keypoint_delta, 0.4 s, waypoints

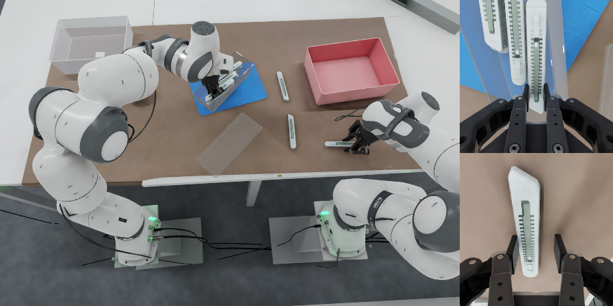R 444 1008 429, -33 94 1, -2 0 -100, 41. L -89 961 641, 0 100 -1, 66 0 -75, 22. Camera 1026, -2 93 37, 100 2 0

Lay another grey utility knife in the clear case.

R501505504500502490501499499 L500500500485500517515500483
